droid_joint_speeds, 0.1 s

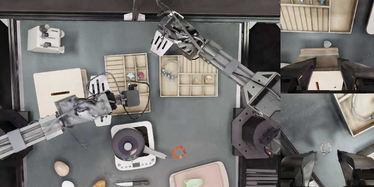R joints -43 37 -16 -1 69 168, 351 -91 31, 0 0 -100, -87 49 0, 38. L joints 20 14 9 4 76 11, 142 126 114, -2 20 -98, -100 -9 0, 42. Camera 211 39 868, -7 -7 -99, -1 -100 7

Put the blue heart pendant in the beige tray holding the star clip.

[0.00, 0.01, -0.03, 0.00, 0.02, 0.00, 0.29, 0.01, 0.16, 0.22, -0.02, -0.45, -0.01, 0.24]
